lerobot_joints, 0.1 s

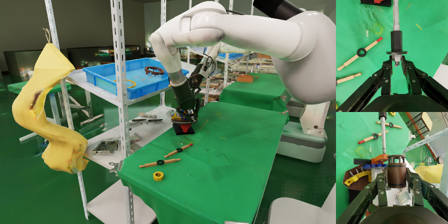R joints 110 -52 -80 58 -50 -66 -38, 471 -6 221, 11 76 -64, 66 43 62, 39. L joints -135 45 114 -66 47 80 -52, 342 164 177, -12 -47 -87, -74 -54 40, 20. Camera 2 988 551, 47 -81 -35, -86 -51 0
{"right_j1.pos": 109.6, "right_j2.pos": -51.7, "right_j3.pos": -79.8, "right_j4.pos": 58.1, "right_j5.pos": -49.8, "right_j6.pos": -66.3, "right_j7.pos": -38.3, "right_grip.pos": 41, "left_j1.pos": -135.0, "left_j2.pos": 44.9, "left_j3.pos": 114.2, "left_j4.pos": -65.7, "left_j5.pos": 47.1, "left_j6.pos": 80.3, "left_j7.pos": -51.8, "left_grip.pos": 21}

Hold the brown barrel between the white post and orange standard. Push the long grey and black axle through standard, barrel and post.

{"right_j1.pos": 108.0, "right_j2.pos": -50.6, "right_j3.pos": -79.4, "right_j4.pos": 60.2, "right_j5.pos": -49.8, "right_j6.pos": -64.6, "right_j7.pos": -39.1, "right_grip.pos": 26, "left_j1.pos": -135.0, "left_j2.pos": 44.9, "left_j3.pos": 114.2, "left_j4.pos": -65.7, "left_j5.pos": 47.1, "left_j6.pos": 80.3, "left_j7.pos": -51.8, "left_grip.pos": 7}
